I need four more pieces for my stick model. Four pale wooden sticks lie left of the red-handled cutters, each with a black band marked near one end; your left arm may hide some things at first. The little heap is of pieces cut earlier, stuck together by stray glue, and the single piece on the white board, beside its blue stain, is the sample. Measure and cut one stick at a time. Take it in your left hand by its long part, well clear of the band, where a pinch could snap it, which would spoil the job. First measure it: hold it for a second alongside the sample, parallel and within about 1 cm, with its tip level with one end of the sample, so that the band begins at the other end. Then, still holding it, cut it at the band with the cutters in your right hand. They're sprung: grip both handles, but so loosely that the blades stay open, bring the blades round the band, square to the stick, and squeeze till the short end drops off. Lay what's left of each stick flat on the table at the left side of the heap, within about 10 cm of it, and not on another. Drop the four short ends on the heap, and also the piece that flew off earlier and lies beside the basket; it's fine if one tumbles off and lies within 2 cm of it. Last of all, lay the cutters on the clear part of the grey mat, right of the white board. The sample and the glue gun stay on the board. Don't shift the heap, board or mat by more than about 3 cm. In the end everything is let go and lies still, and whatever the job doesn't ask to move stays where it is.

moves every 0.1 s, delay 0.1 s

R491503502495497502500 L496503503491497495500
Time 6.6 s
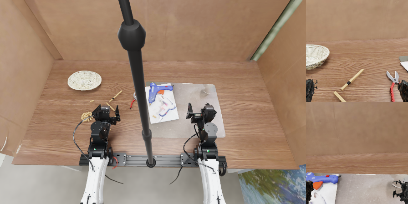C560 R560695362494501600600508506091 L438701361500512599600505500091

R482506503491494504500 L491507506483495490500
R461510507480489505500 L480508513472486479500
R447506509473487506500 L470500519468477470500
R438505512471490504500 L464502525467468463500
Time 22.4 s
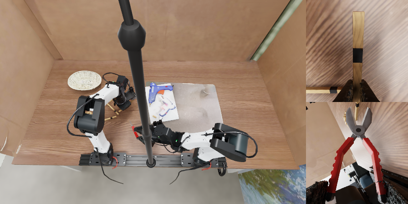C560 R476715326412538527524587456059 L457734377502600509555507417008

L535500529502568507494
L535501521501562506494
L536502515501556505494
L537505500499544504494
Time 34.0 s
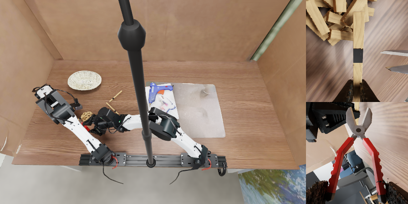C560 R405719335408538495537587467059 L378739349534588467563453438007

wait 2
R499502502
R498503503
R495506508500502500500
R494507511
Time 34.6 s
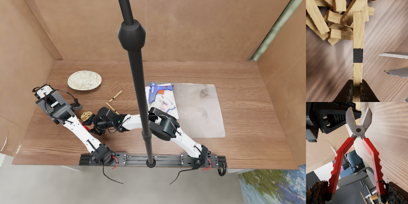C560 R404720335408538495537587467059 L378739349534588467563453438007

R495507511
R497506512
R497504512500502501500
R497504512
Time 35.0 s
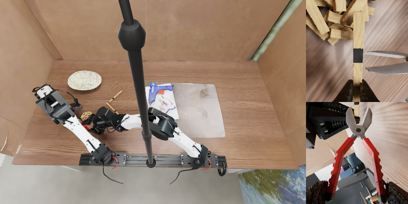C560 R402722337408538496537587466059 L378739349534588467563453438007

R496504511501502501500
R497502509
R497500508
R498500509
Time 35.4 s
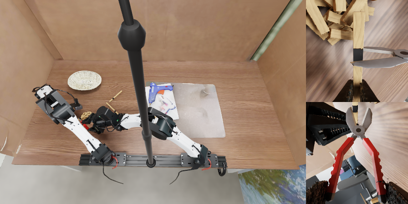C560 R401724339407538496537587466059 L378739349534588467563453438007

R499500509
R500501508
R500500506
R500499504
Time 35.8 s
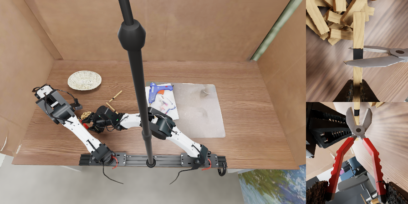C560 R401724340407538497536587467059 L378739349534588467563453438007

R500499504
R500499504
R500499504
R500499503
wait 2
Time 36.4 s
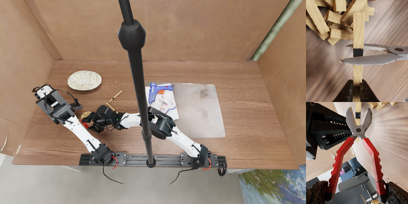C560 R401724341407537497536587466059 L378739349534588467563453438007

hold
R500500500500501500468
R500500500500501500468
R500501500500501500484
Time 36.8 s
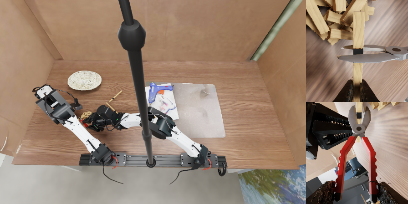C560 R400723341407536497535587467034 L378739349533588466563453438007

R501502500499501499493
R501502499499501499493
R501502500499501499493
R501502500
R501502500
R501502500
R501502500
R501502500
R501502500
R501502501
R501502501
R501502501
R501501501
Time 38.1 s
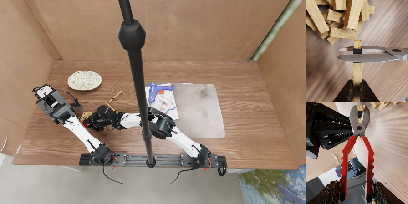C560 R400723341407537497535587466034 L378739349533588466563453438007

R501502501
R501502501
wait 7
R501501500500500500522
R501501500500500500522
R500499499500499500512
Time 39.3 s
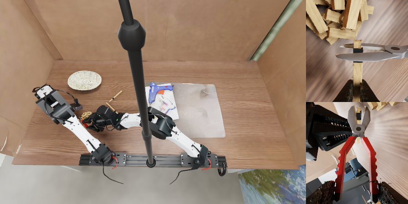C560 R401725342408538499536587465057 L378739348534588466562452438007

R499496498 L498500502
R499496497 L499500502
R499496497 L499500502
R502494496 L499500502
R505491493 L499500502
R512484487 L499500502
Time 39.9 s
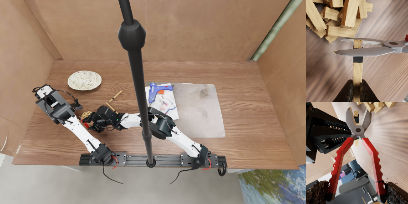C560 R401725342408538499536587465058 L378739348534588466562452438007

R519476480500497500500 L499500501
R526463478501497502500 L496499502503500503494
R531455475501498503500 L494499503505500505494
R542456477502501503500 L489497504512500512494
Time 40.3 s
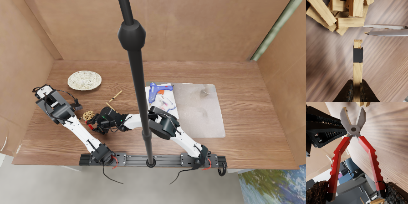C560 R411724337410543498541584464058 L377740349532589467563454438007

R551459481502504503500 L485493503517500517494
R560469487502508503500 L482489503520500520494
R565478491501511502500 L482491503520501521494
R568484493501512502500 L488500501516502517494
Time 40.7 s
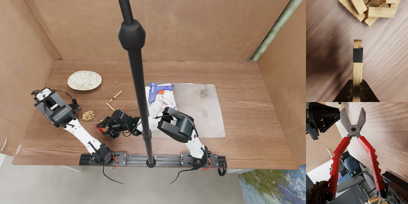C560 R432718331411545503541583462058 L370740351511599488571484431007

R568485494502513502500 L492505499513502513494
R567484495502513504500 L498509497508502507494
R567485496503513506500 L502509495504501502494
R564487496503513507500 L504506496501501500494
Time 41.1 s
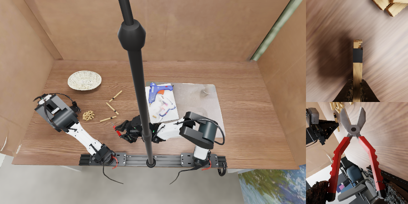C560 R457718327412546514536583458058 L369745351501600497571498429008

R563490497503513508500 L504505497501501499494
R546490499503510508500 L503504498
R531490500502508507500 L502504499
R513490501502505505500 L502502499
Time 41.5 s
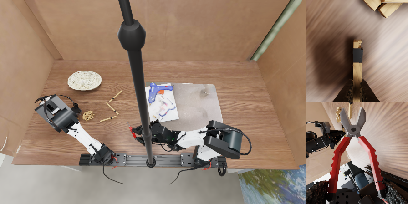C560 R476718325412542525528585456058 L370746350501600497570497429007

R505490501501503504500
R499490500501501504500 L501501499501500499514
R499491499501500504500 L500500500501500500514
R499492499501500503500 L500500500501500500510
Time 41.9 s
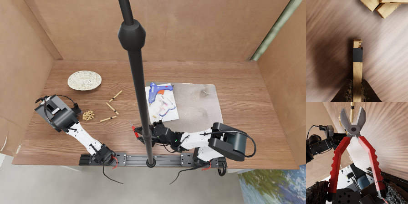C560 R477717326413541527526586455058 L370746350502600497570497429020

R499492499501500503500
R499492499501500503500
R499495499
R500498500
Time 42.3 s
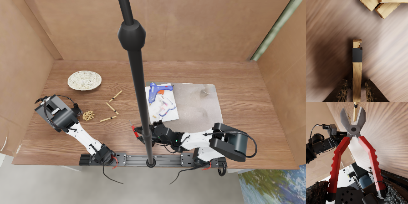C560 R477715326412538527524587456058 L370747350502600498570497429020

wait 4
L498495501501500501500
L497491502502500502500
L496481505504500505500
L495472507505500508500
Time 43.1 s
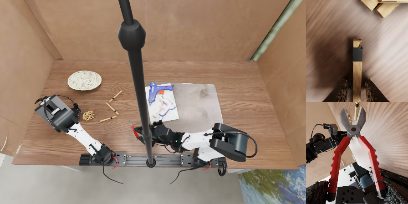C560 R477715326412538527524587456058 L370745350501600499570499429020

L509466509507501509500
L524465510507502509500
L548473510506505506506
L563481512506506505506
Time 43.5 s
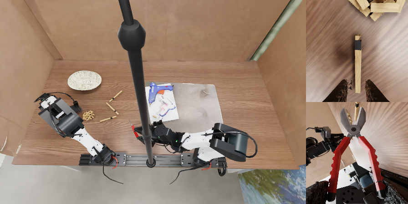C560 R477715326412538527524587456058 L376734352491599508567512426023

L573491510505508503507
L575497508505510502505
L573500508505512501507
L571502507505513500505
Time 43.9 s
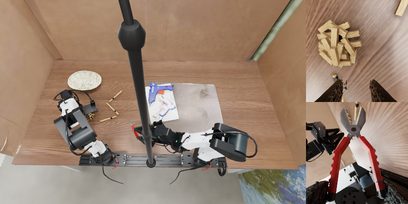C560 R477715326412538527524587456058 L402731354490598516553519417033

L558506510502512499500
L546511512498511498500
L529512511496507498500
L518513507495504498500
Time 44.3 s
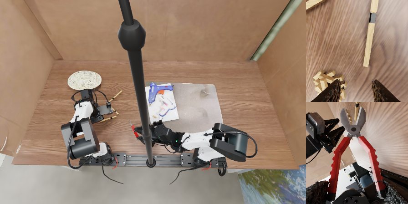C560 R477715326412538527524587456058 L419733357494598519538520410035

L508509503496501499500
L504505503
L502503503
L501502503
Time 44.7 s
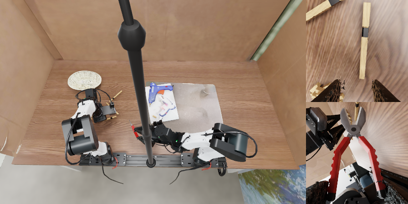C560 R477715326412538527524587456058 L420735357495598517537518409035

L501502503
L501502503
L500501503
L499499503
L498498504
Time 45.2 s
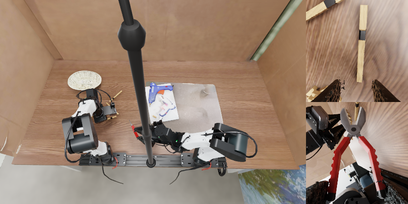C560 R477715326412538527524587456058 L421736357496599515538516409035

L498497504
L498498502
L499499501
hold
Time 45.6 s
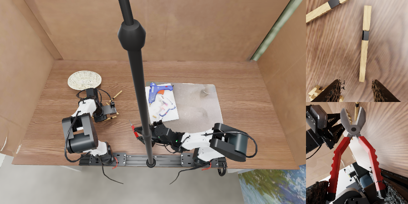C560 R477715326412538527524587456058 L421735358495599516538516409035

hold
hold
L501504501498501499500
L502508501496502498500
L504518501491502497500
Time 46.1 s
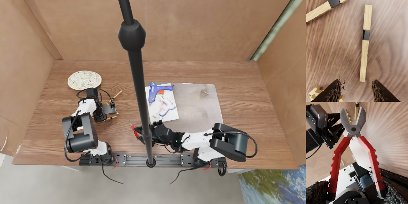C560 R477715326412538527524587456058 L421736358495599514538515409035

L506525501488503496500
L505525499488503496500
L503522497490502497500
L501514498494501498500
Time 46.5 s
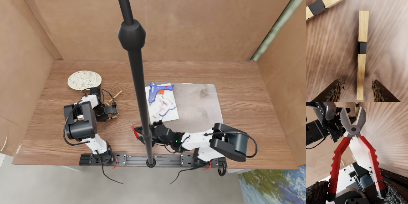C560 R477715326412538527524587456058 L422744358499600501536502407035

L501509498496501498500
L501504499
L501502499
L501501499
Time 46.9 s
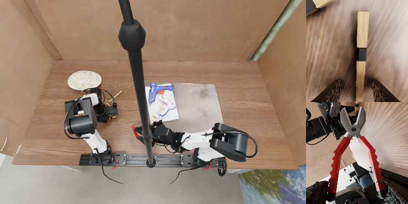C560 R477715326412538527524587456058 L422746358499600498536499407035

L501501498
L501502498
L501502498
L501501498
L501500498
hold
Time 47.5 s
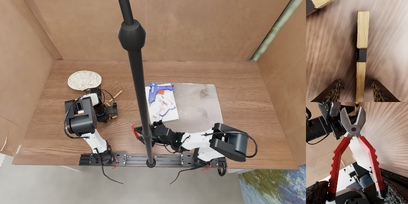C560 R477715326412538527524587456058 L422746358500600498536498407035

hold
hold
hold
L501500500500500500466
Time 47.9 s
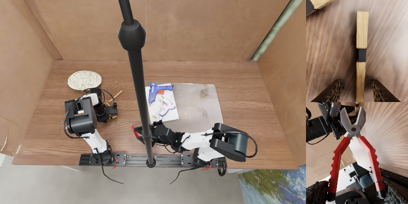C560 R477715326412538527524587456058 L422746358500600498535498406035

L501500499500500500466
L501500500500500500490
L500500499500500500494
L500500499500500500494
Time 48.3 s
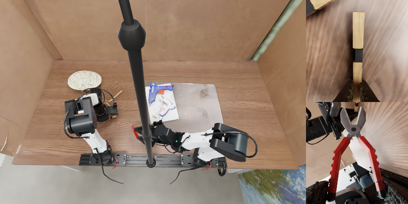C560 R477715326412538527524587456058 L422746359500600498535498406007

L501500499500500500494
L500496501502500500494
L499493503503500501494
L501483509507501502494
L503473514511503503494
L520469523512510503494
L536470529510517502494
L553478535505523501494
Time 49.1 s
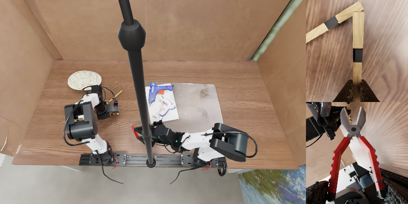C560 R477715326412538527524587456058 L428739364498600508525508404007

L561483540502525500494
L566490541500525500494
L567497538498524501494
L567499537499522501494
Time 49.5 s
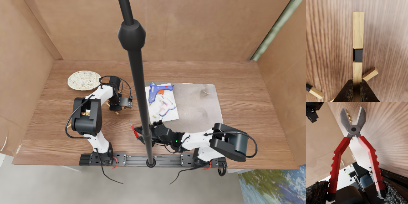C560 R477715326412538527524587456058 L451735376501600509495509401008

L566498538500520501494
L561502526500518501494
L558505515499517501494
L551511495497516502494
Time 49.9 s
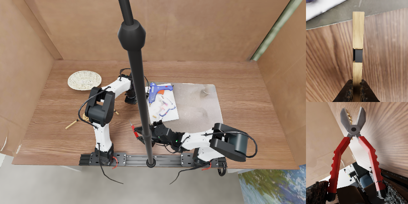C560 R477715326412538527524587456058 L473735385503600507473508404008

L547514485497515502494
L537516479496513503494
L531516480496512503494
L519515484496508503494
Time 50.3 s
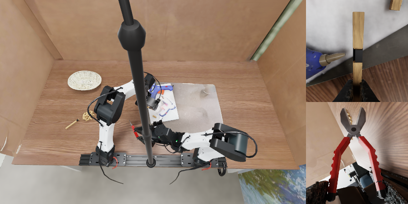C560 R477715326412538527524587456058 L487739378502600503457503410008

L511513487496506503494
L504510491497503503494
L502509493498502503494
L501507495498502502494
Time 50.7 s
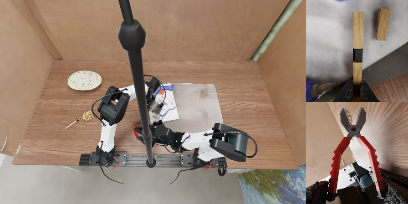C560 R477715326412538527524587456058 L490742375501600501453501412008

L499507496
L498506496
L498506496
L498506497
L498506497
L498505497
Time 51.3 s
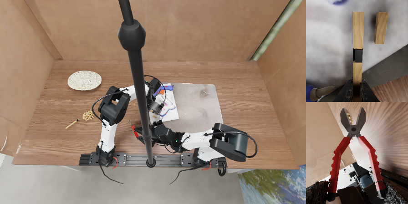C560 R477715326412538527524587456058 L490742374500600500452500412008

L499503497
L499502498
L499501499
L498501499
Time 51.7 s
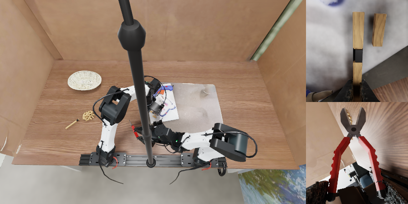C560 R477715326411538527524587456058 L490743374499600499452499412008

L498501499
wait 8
L500501500
L499501499
L499502499
hold
hold
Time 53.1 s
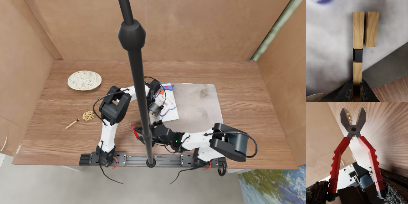C560 R477715326411538527524587456058 L489744373498600498452497412008

L500499502
L500499502
L500499502
L500499501
hold
hold
L501499501
L501499501
L501499501
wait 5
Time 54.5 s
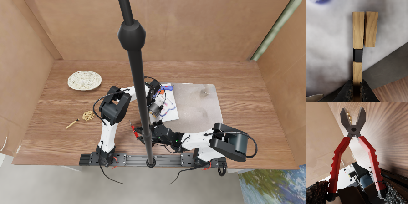C560 R477715326411538527524587456058 L489744373498600498452497413008

hold
hold
hold
hold
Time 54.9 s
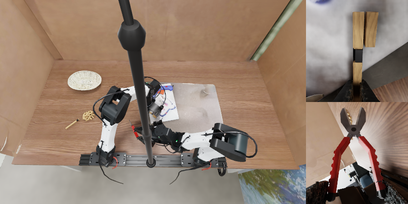C560 R477715326411538527524587456058 L489744373498600498452497413008

hold
hold
hold
L501495502502501500494
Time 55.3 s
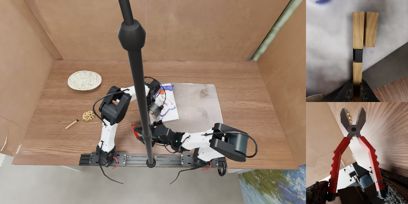C560 R477715326411538527524587456058 L489744373498600498452497413008

L501491503503501499494
L500481506505499497494
L498471510507498496494
L482465516506493496494
L465465522504487497494
L443473522500480499494
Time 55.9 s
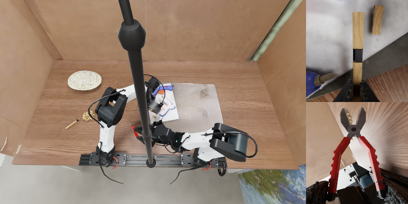C560 R477715326411538527524587456058 L485737376501600503457503410008

L435477520498477499494
L431482513496476499494
L430485508495475499494
L432487497493474498494
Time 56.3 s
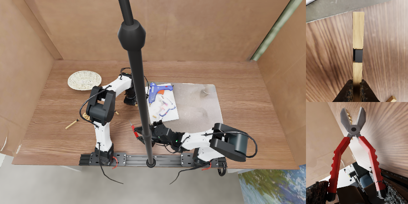C560 R477715326411538527524587456058 L460734380498600495483495402008

L435488488492474497494
L437488479491473496494
L438490472490472496494
R490500501500498498500 L438492467490470495494
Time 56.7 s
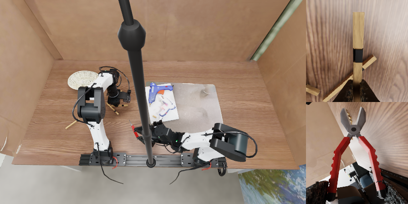C560 R477715326411538527524587456058 L435732374501598482514482402008

R481501503500496496500 L438495464489469494494
R456500509499490493500 L438495464490467493494
R436498512498484492500 L439497465491466493494
R423496514498480494500 L438499468492466493494
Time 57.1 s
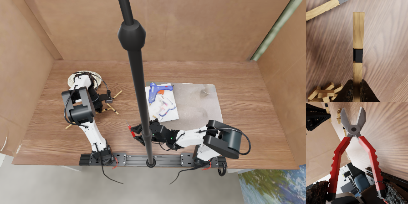C560 R466717329414546521534583456058 L412730361514595473547469417008

R420496512498476496500 L437501471493466492494
R419498510498474499500 L444505476495470492494
R419498510497473501500 L450509480496474493494
R424499509498474504500 L466516487496481493494
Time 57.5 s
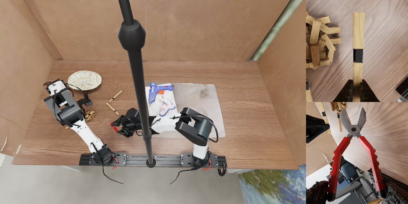C560 R439718335414551499548579462058 L391731351529592473570460441008

R428499508498475506500 L476521491496486492494
R442501508499481507500 L487519496497491493494
R453504508500486507500 L491514499498494494494
R469505506500492504500 L495506502500496497494
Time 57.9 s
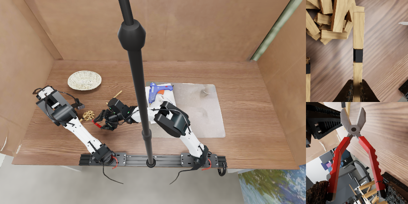C560 R418718339413546482549582471058 L384737347537589472574454451008

R479506506500495503500 L498503503501496497494
R489505504500497501500 L499501503501497498494
R494505503 L499501503500497498494
R496505502 L499501502500497498494
